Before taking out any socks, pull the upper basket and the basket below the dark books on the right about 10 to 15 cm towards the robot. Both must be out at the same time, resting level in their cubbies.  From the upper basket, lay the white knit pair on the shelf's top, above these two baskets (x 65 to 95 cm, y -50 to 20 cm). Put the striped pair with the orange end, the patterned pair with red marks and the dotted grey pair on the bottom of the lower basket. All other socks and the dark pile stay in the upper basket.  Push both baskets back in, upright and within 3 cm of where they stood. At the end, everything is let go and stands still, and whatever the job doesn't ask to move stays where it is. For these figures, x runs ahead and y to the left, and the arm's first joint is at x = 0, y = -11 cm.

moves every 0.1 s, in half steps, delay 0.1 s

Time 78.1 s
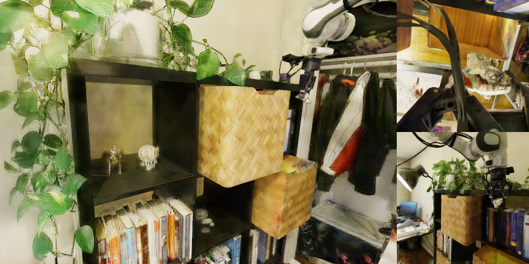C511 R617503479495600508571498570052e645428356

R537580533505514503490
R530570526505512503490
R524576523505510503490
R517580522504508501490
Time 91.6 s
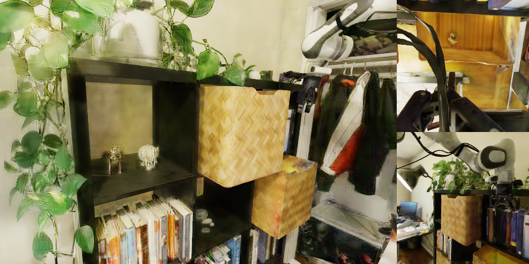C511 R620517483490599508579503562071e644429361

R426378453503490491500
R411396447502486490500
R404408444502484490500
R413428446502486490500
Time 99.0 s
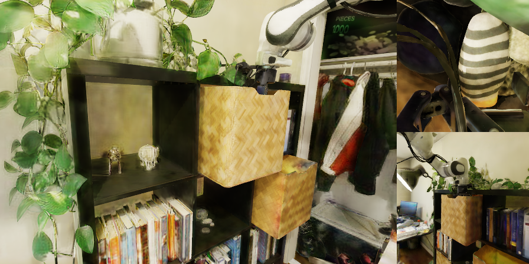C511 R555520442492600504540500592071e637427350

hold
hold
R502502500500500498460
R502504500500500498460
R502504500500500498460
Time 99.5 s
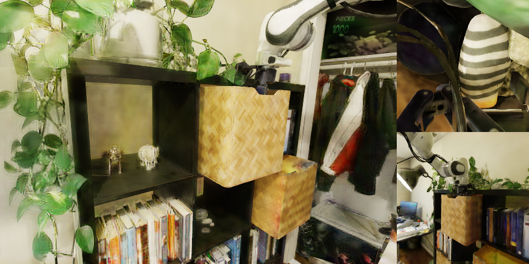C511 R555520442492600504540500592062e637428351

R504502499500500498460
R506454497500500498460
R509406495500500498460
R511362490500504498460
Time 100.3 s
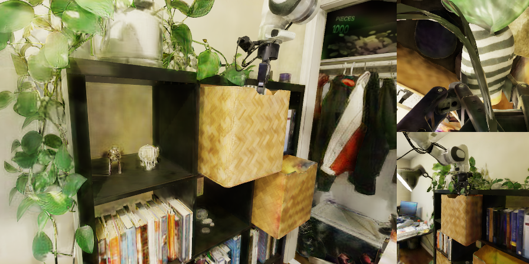C511 R557496442492600505542499591045e639427348

R579440539500524500490
R586476548500522500490
R568494536498516498490
R568498534498514498490
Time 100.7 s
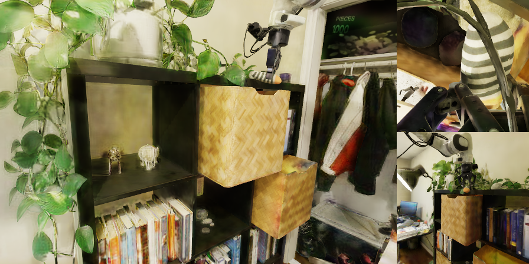C511 R567485449491599506551499586045e641427346

R570498536500512498490e495500493
R579500543500512498490e495500495
R566498535500510498490
R564502533500510500490
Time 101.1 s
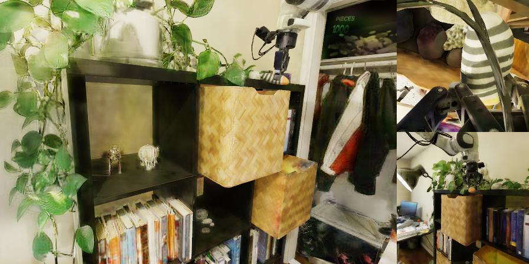C511 R578486456492599507557498582045e641427347

R562508535500510502490
R569512540500512502490
R556512536500510502490
R559520540500510502490
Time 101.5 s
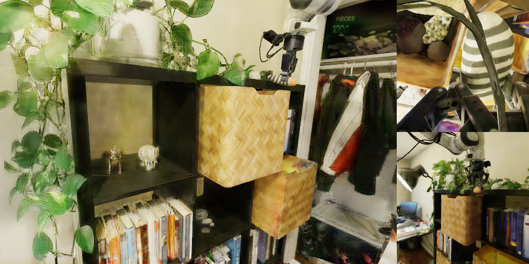C511 R586486461493599507561498579045e641427347

R559526544503510504490
R568530548503512504490
R557526540505510503490
R558534538505510503490
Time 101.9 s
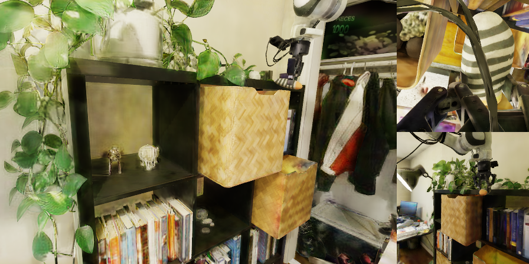C511 R597489468493600507566499575045e642427350

R558540536505512503490
R566548536505512503490
R555540528505510503490
R555546528505510503490
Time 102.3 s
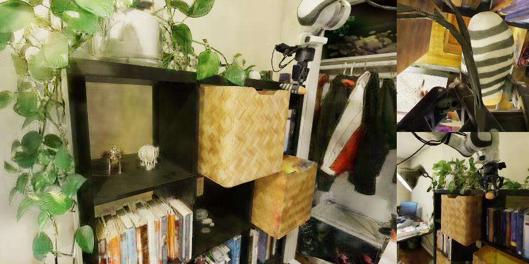C511 R606495474493599508570499571045e642427353

R553552528505510503490
R557560532505512503490
R546552525503510504490
R542560524503508504490
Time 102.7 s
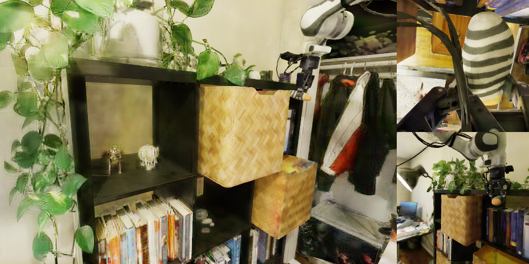C511 R615502479493599509574499567045e643428356

R538566523503508504490
R538576523505508503490
R531564516505508503490
R524570513503506504490
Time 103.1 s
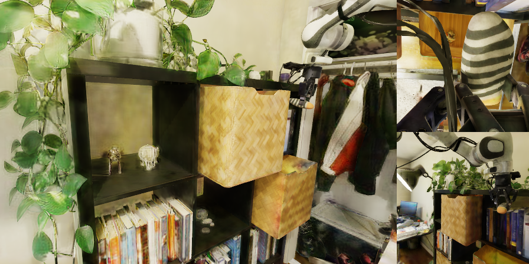C511 R621511484493599509577499564045e643428360

R520576509503506504490
R518586509505506503490
R513572506505504503490
R509576503503504504490
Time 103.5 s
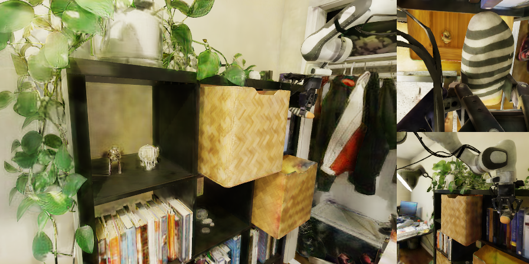C511 R624523486494599510578499562045e643430364

R504578501503502506490
R504586501505502505490
R502572500505502505490
R502576498503502504490
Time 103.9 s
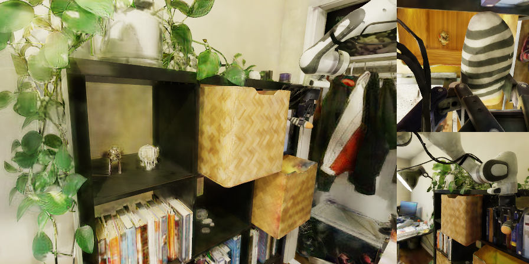C511 R625535487494599510579499561045e643431368

R502578498503504506490
R500586498503504506490
R500572498503502506490
R502574498
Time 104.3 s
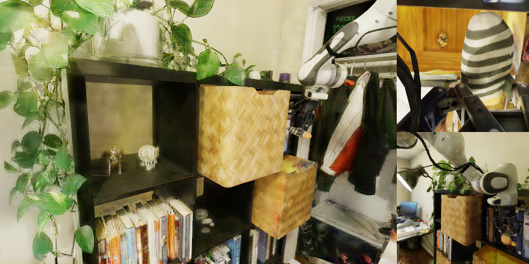C511 R625547488493599510579499561045e642433374

R500578500505502503490
R502586500505504503490
R500570498503504504490
R500574498503504506490
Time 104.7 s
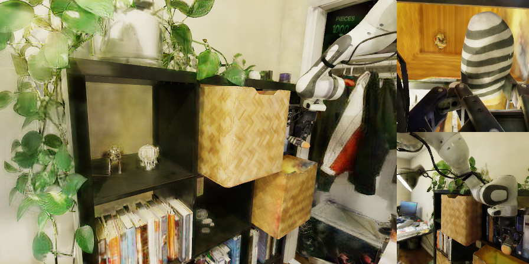C511 R625560488494599510580499561045e641436380

R498576500503504506490
R500584500505504505490
R500570500
R500574500
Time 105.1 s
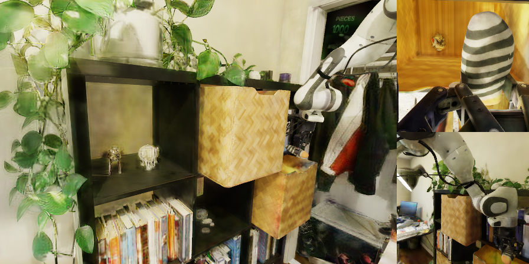C511 R626572489493599510580499560045e640440387

R498576500
R498584502
R496568501
R494572503
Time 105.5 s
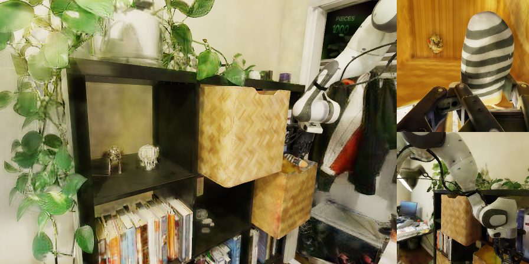C511 R626584489494599511580499559045e640445393

R491574507503502506490
R490582512503502506490
R490562514503502506490
R488566516503504506490
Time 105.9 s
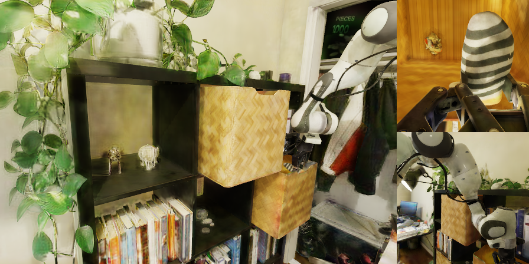C511 R626596488494599510580499559045e639451400

R485570519505504507490
R485564519505504507490
R484572517505504507490
R484578515505504507490
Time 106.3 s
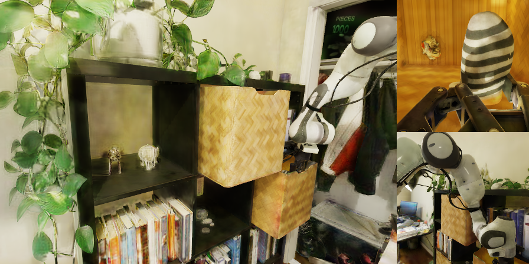C511 R625607489494599511581499559045e638458406

R487580510505502507490
R491580505505500505490
R498574500500498502490
R503568495496498499490
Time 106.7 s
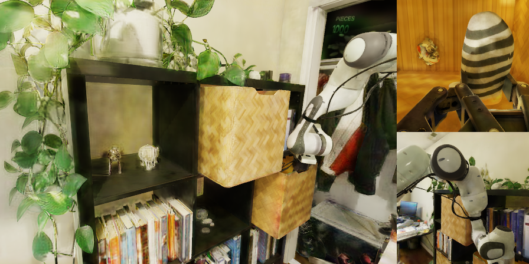C511 R624619489493599511581499559045e637466412

R506556497491500495490
R508548499486500490490
R501536506482504491490
R492526513480506491490
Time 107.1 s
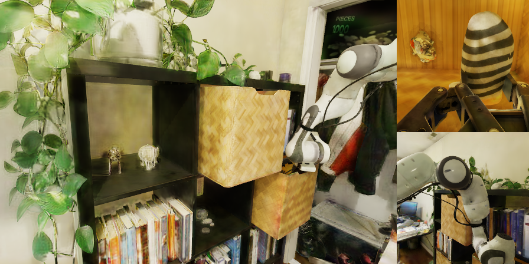C511 R626628488495600508580499560045e636473415

R479516523483514494490e459536508
R472512531484518498490e463538508
R464516532486522504490
R458522531487524508490
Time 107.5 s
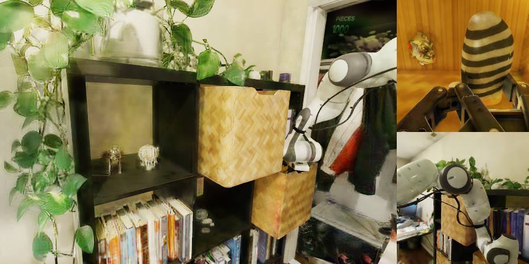C511 R624632491499600498582502558045e630479417

R463532520487526510490
R467540511486526512490
R467548495484526515490e498554514
R465552483482524517490e500552514
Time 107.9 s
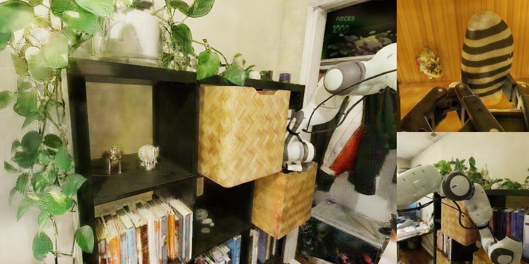C511 R619636493496600493586507550045e628485419

R468548473482520515490
R473540470482514513490
R475530471484510513490
R477518479488508512490
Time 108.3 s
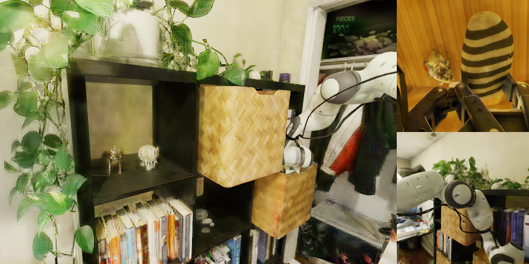C511 R617644489491599486590514542045e628492420

R479510483490508512490
R481506483489508510490e498508502
R483502482489506510490e498506500
R485502484491506509490
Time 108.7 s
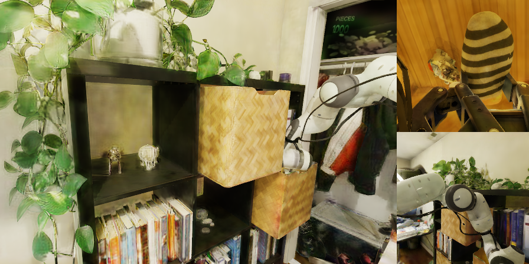C511 R615648486488598481590518539045e628495421

R489504483491504507490
R489504481491504507490
R492502487493502505490
R493498491495502505490
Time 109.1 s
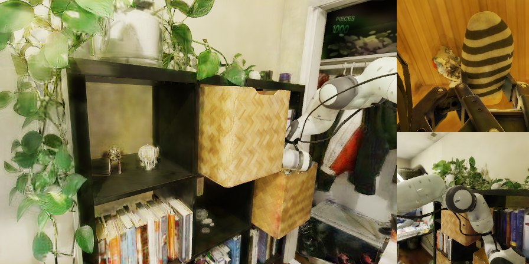C511 R614649484487597478590521537045e627496421

R493494495497502505490
R493492497497502505490
R493492497497502505490
R493492497497504505490
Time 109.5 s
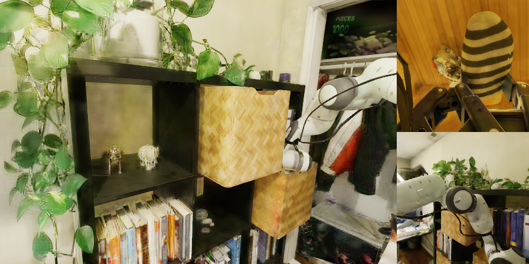C511 R614649483487597478590521537045e627497421

R493492497
R497494496
R500496498
R500496498
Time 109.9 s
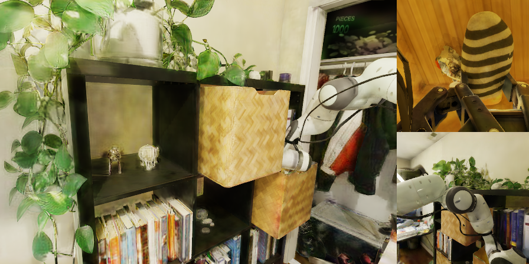C511 R613649483485596477590523536045e627497421

R500496498
R500496500
R500496500
R500496500
R500496500
R500496498
R500496498
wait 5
R502500498500500500517
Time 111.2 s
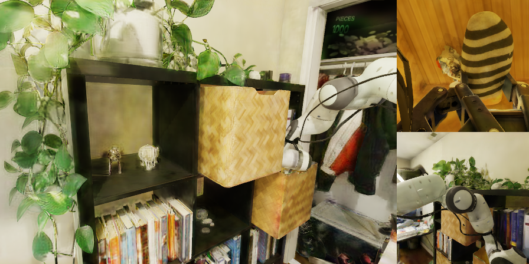C511 R613649483484596477590523536045e627497421

R499500496500500500517
R499500496500500500517
R499500496500500500510
hold
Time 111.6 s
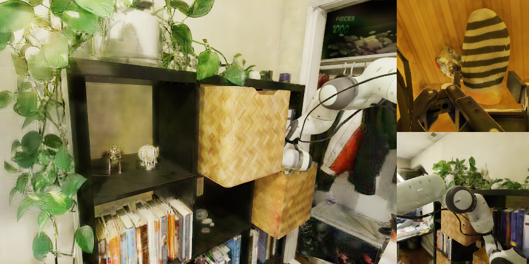C511 R613649483484596477590523536061e628496421

hold
hold
hold
hold
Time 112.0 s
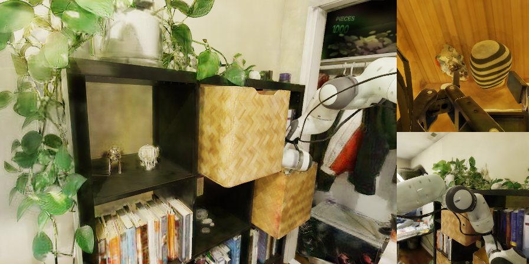C511 R613648483484596476590523536061e628496421

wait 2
R505490517506498499500
R507480533512498498500
R513464549519496495500
R519456556523494490500
R526450549523490488500
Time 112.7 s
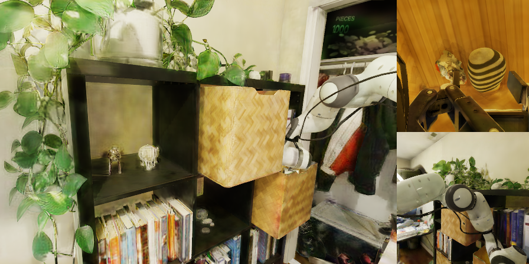C511 R613645487485597481590522537061e627494421

R528446540520486485500
R532448523517482481500e464454479
R534452511515480480500e462454477
R538460496515478480500
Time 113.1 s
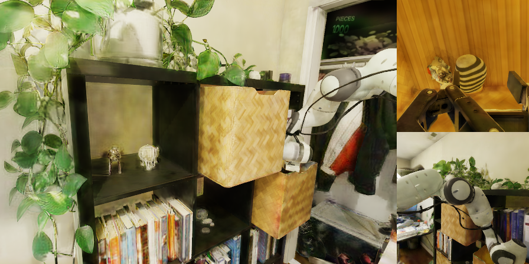C511 R617638494489599490589514544061e626488419

R540466484513478482500
R543474475514478486500
R546478469516478487500
R538476472517480493500
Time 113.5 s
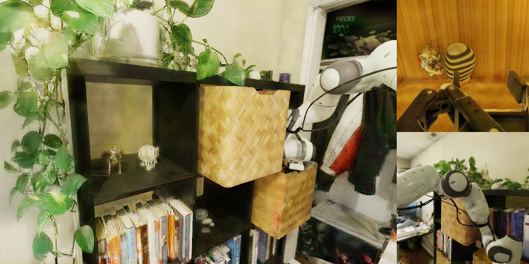C511 R621633492496600495585506552061e624482417

R531474475520484497500
R510462488521490503500
R498454498522494509500
R489440510520498511500
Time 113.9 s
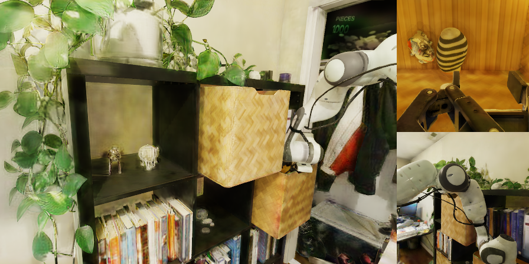C511 R625631488497600503581500558061e625477415

R487430518518500513500
R489420520514502510500
R493416517509504507500
R498408510
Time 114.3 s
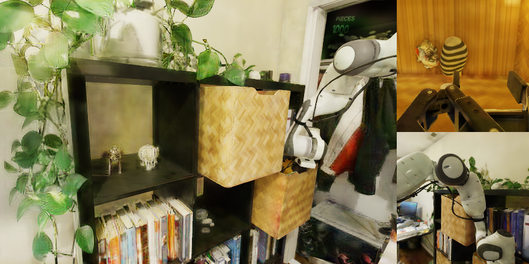C511 R624621490491599512581500559061e631469412

R500406502500502500500
R507394493
R512384488495500497500
R510366486
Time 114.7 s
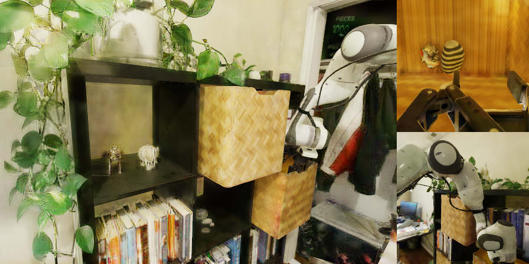C511 R624608491490599514581500559061e632459406

R508352485
R505342481499486494500
R503336477500472490500
R502336473502462488500
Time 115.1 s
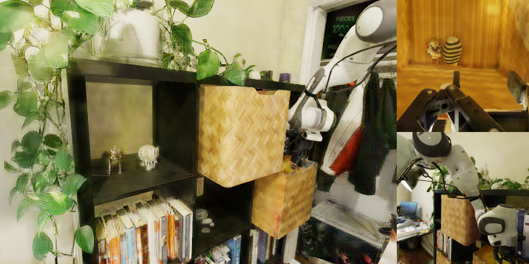C511 R625587490491599513578499563061e633447395

R502336471504456487500
R504338473504454487500
R506338473506452487500
R509338476506450487500
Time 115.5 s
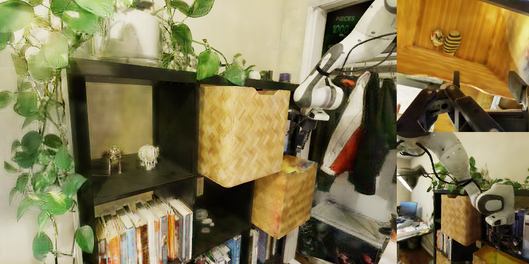C511 R625564487493599513562494578061e637436379

R509338478506450487500
R509338480506450487500
R509338482508450487500
R504344485508450485500
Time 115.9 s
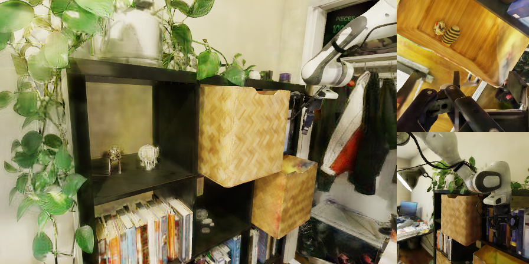C511 R625540483493599515539489592061e643430364

R498348488508450485500
R487362492507450483500
R477376493507448483500
R467392495507448483500
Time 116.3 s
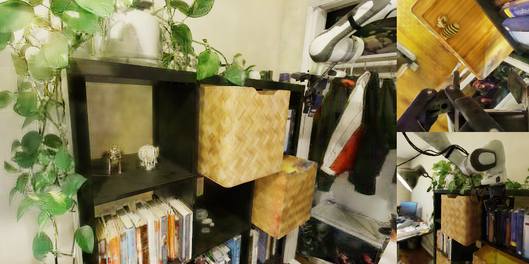C511 R623519478494598517512483598061e648427352

R461404496507450481500
R457414496507450481500
R453420497507450481500
R449426498507450481500
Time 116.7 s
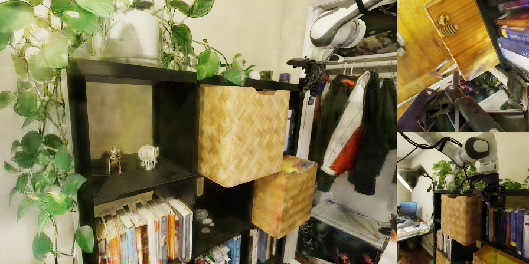C511 R616507474495598520483480597061e650427346

R447430496507450481500
R443434497507450479500
R441436497509452478500
R439440497509452480500
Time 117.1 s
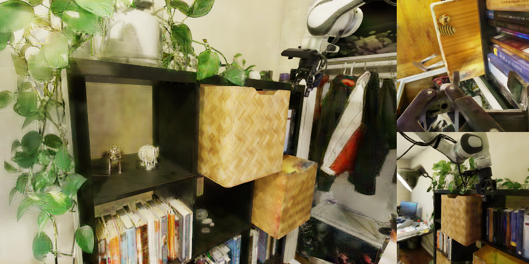C511 R606499469496598522456479587061e650427343

R439442497509452480500
R439446497507452481500
R439448497507450479500
R437454497507450479500
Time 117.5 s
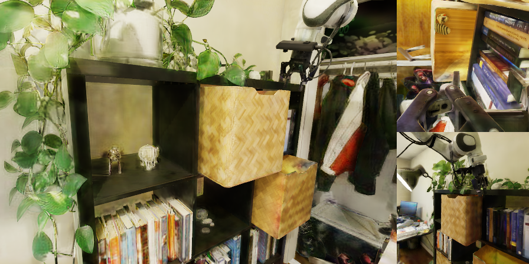C511 R595493465497597524433480571061e651427341

R435458498509452478500
R435466496509452478500
R433470496509452478500
R433476496509452476500
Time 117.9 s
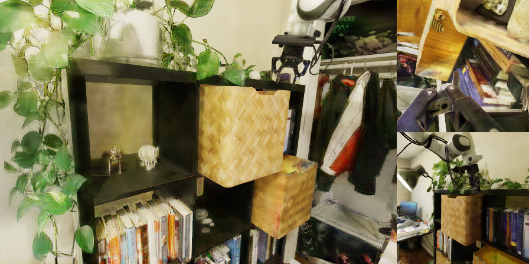C511 R586490461498596527416484553061e650427341

R431478496509452476500
R429486499507452477500
R427492501507452477500
R426512503507452477500
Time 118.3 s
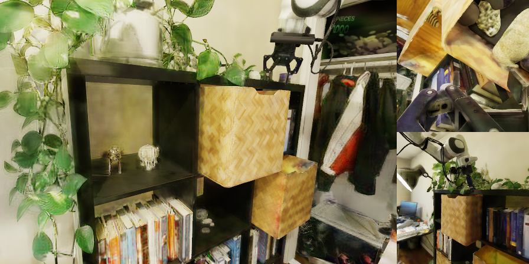C511 R574489455499596529403492524061e649427341

R428524507507456479500
R444522517507468483500
R457528523508476489500
R468530529509484493500
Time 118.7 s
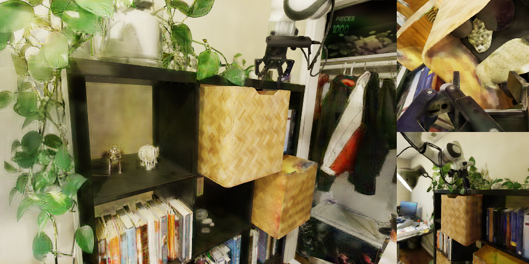C511 R567493451502595530400501504061e647427342

R474532528509486495500
R478530528508490497500
R478524526508492497500
R478518526508492497500
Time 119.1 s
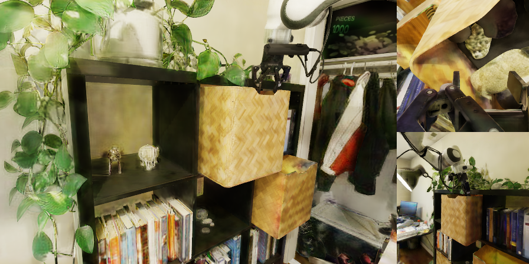C511 R564499450503595530400504496061e646427344

R478512526510494499500
R478512528510494499500
R478512528508494499500
R478512526508494499500
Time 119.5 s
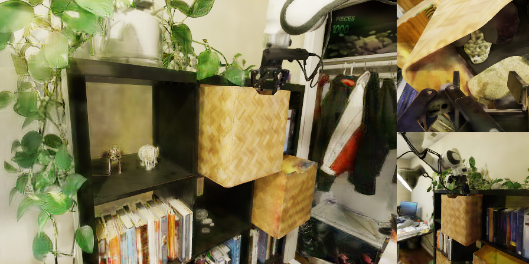C511 R563502450503595531400505493061e646427344

R478506528508496499500
R480500529508498499500
R480494529508498501500
R482492529508500501500
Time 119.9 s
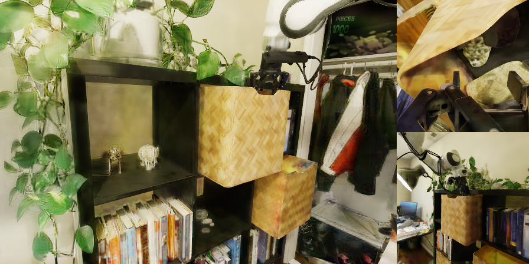C511 R563504449503595531401506491061e645427344

R482492529508500501500
R482492529508500501500
R484494525
R487496520
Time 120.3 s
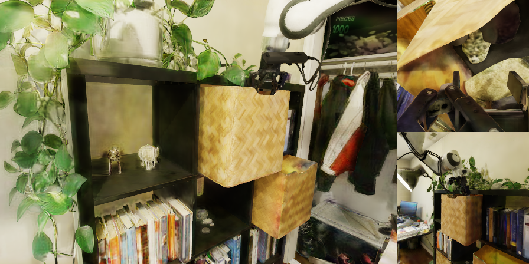C511 R562504451503594533401506489061e645427345

R490496516
R494496511
R497496507
hold
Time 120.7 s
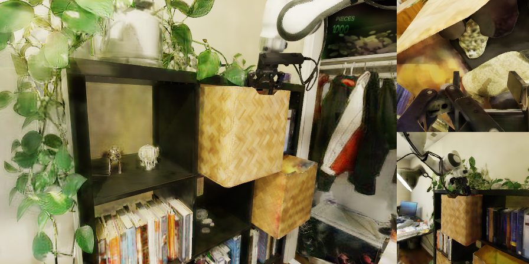C511 R561504453502594534401506490061e644427346

hold
R503500495
R503500495
R503500495
R503500495
R503500495
R504500497
R506500497
R506500497
R504530499
R505560503
